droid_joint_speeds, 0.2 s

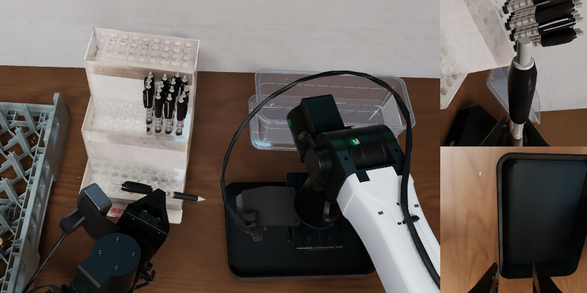R joints 12 90 85 -80 0 -80, 286 -193 212, 9 2 -100, 100 4 9, 23. L joints -45 84 31 39 -22 -79, 343 11 197, 91 -35 -22, 10 -34 94, 9. Camera 2 -7 879, 53 -10 -84, -4 -100 9

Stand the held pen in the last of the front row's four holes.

[-0.12, -0.05, -0.03, -0.04, -0.02, -0.13, 0.74, 0.69, -0.38, 0.35, -0.90, 0.91, 1.93, 1.00]
